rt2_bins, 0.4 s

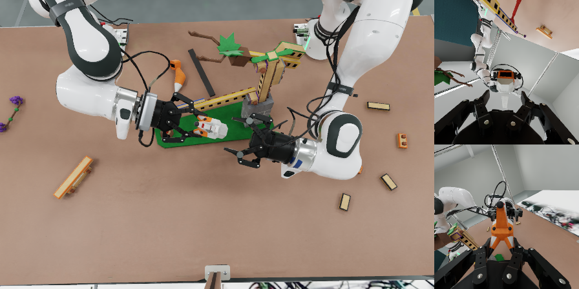R 570 -21 392, 13 92 -36, 89 -27 -37, 56. L 603 55 408, -25 -96 15, 88 -29 -38, 79. Camera 867 30 1046, -34 -1 -94, 2 100 -2

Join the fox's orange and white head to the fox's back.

0 128 128 128 128 128 128 211 122 106 131 128 128 128 30
